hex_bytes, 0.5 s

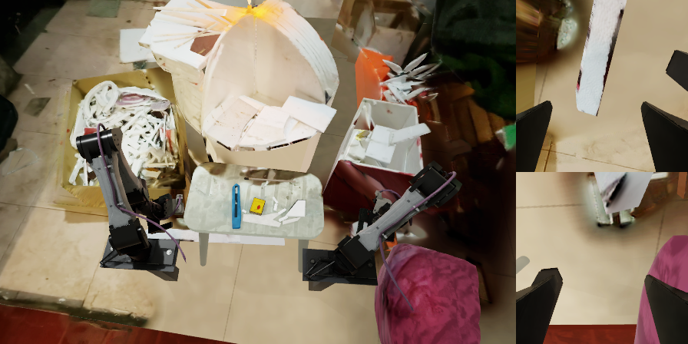R 462 1170 330, 1 98 20, 97 4 -23, 87. L -365 1182 391, 40 91 4, 17 -3 -99, 87. Camera 1389, 2 89 46, 100 -2 0

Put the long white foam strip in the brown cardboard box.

705890AA07CE7F283200070A830AA07AB7E495B000
